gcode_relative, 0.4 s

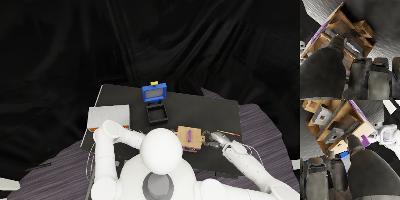R 325 -325 137, 9 60 -80, -99 14 -1, 38, tips -44 -75 204, -42 -125 202, -23 -72 106, -6 -78 95, 15 -80 89. L 350 -130 55, -9 -65 -75, 99 -13 0, 37, tips -47 76 199, -45 127 201, -18 76 104, 0 81 93, 21 83 87. Camera 10 32 1243, 48 1 -88, 2 -100 0

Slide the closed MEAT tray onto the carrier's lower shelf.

T1 G91 G1 X0.0 Y0.0 Z0.0 A0.0 B0.0 C0.0 S0.0
T2 G91 G1 X0.2 Y0.3 Z0.3 A0.4 B-0.2 C0.0 S54.2
T2 M100 (thumb) -2.6 -5.9 0.9
T2 M100 (index) -1.8 4.9 0.6
